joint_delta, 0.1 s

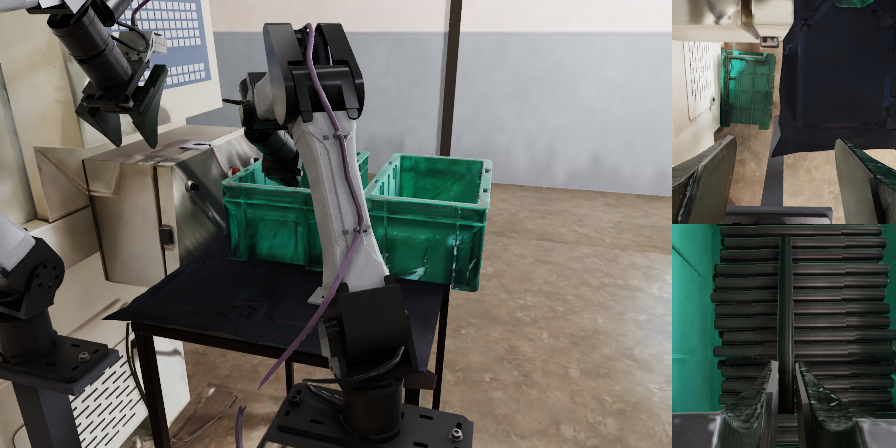R joints 37 126 99 -15 32 23, 504 47 120, 83 -4 -56, -3 -100 2, 10. L joints -7 62 74 -65 -4 -6, 241 207 259, 61 -1 -79, -1 -100 0, 61. Camera -418 -317 424, 89 27 -37, 29 -96 -1

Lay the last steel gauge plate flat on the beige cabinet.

R504478474482478508490 L500500500500500500499
